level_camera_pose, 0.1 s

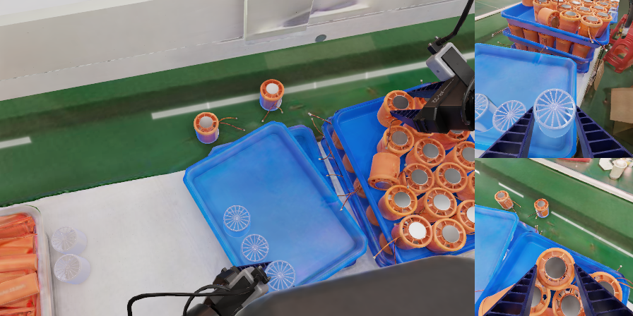R 305 654 374, -51 72 47, 68 1 73, 53. L 73 730 71, 71 45 55, 65 -10 -75, 53. Camera 885, 0 93 37, 100 0 0
R576664343449572547568501573053 L518682268571545555565490425053

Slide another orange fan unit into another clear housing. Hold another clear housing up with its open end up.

R575653344443572541559500581012 L516675272572538558569468435011
